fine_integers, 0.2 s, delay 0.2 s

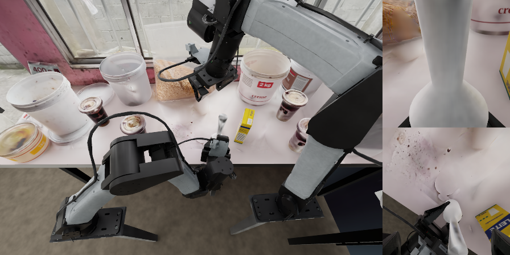R 289 -92 260, 19 15 -97, 53 -85 -3, 79. L 249 -132 38, 95 -27 -14, -28 -96 -5, 47. Camera -87 -20 584, 60 -2 -80, -8 -100 -3
28860,-9170,26038,-29132,-8291,-3415,7903,24892,-13238,3770,22405,-3694,19523,4702

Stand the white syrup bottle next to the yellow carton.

28861,-9169,26044,-29131,-8290,-3417,8038,24332,-15012,3673,21932,-3965,19001,248
